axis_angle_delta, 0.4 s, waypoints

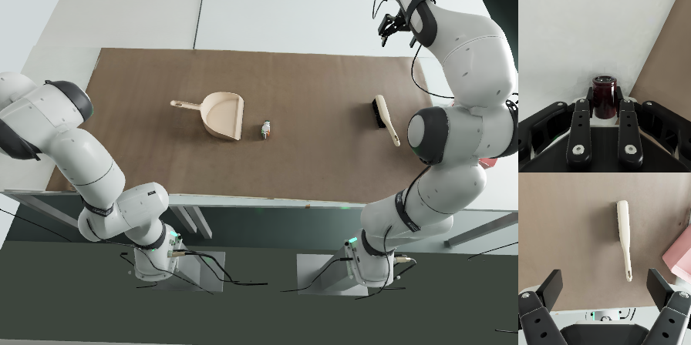R 548 -423 372, -2 -3 -100, -6 -100 4, 88. L 330 876 16, 0 0 -100, 31 -95 0, 29. Camera -276 13 1060, 44 1 -90, 3 -100 1

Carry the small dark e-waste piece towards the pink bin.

left position: 0.1 -2.1 9.6; rotation: 0.13 0.25 0.96 0.1; gripper: 0.0
